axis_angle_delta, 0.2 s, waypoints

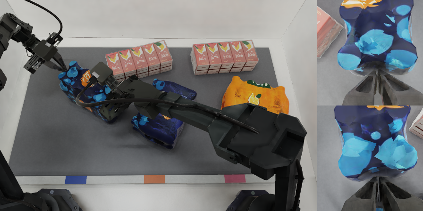R 345 128 147, 30 39 -87, 79 -61 0, 0. L 465 316 147, -16 -50 -85, -80 57 -18, 0. Camera 5 -2 852, 42 -1 -91, 0 -100 1

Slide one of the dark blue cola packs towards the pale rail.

left position: 0.0 -0.5 0.1; rotation: -0.37 -0.11 -0.92 0.6
